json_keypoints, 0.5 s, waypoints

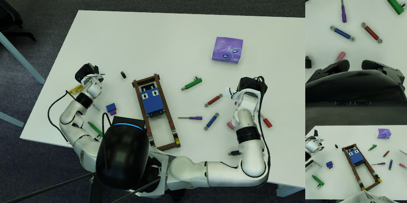R 313 -290 141, 0 29 -96, 100 -2 -1, 21, tips -28 72 128, -28 100 122, -56 44 53. L 391 308 69, 47 -23 -85, 73 64 24, 23, tips 23 67 122, 28 101 123, 53 40 49. Camera -98 -164 902, 42 21 -88, 20 -97 -14
{"right": {"points": [313.8, -323.8, 256.0, 293.0, -289.2, 141.2, 333.7, -289.9, 140.8], "thumb": [-28.1, 72.2, 127.6], "index": [-27.8, 100.3, 122.4], "middle": [-56.1, 43.9, 53.2]}, "left": {"points": [334.2, 335.4, 171.0, 406.8, 322.1, 74.0, 375.3, 294.5, 63.7], "thumb": [23.1, 66.8, 121.9], "index": [27.7, 101.0, 123.1], "middle": [52.7, 40.3, 48.7]}}

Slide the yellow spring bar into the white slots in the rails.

{"right": {"points": [313.7, -323.9, 256.1, 289.5, -289.2, 141.3, 337.3, -290.0, 140.9], "thumb": [-28.1, 72.5, 127.5], "index": [-27.6, 99.7, 122.2]}, "left": {"points": [279.9, 398.3, 203.1, 345.4, 430.9, 104.8, 312.1, 399.7, 84.8], "thumb": [23.1, 66.9, 121.9], "index": [27.6, 100.5, 123.0]}}
